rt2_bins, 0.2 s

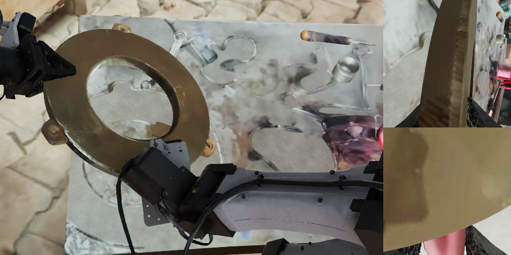R 186 -77 15, 49 7 -87, 14 -99 0, 39. L 377 98 116, 32 -77 -56, 1 -58 81, 31. Camera -119 2 719, 53 -16 -83, -9 -99 14

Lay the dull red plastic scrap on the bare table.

0 128 128 128 128 128 128 163 128 128 128 128 128 128 255
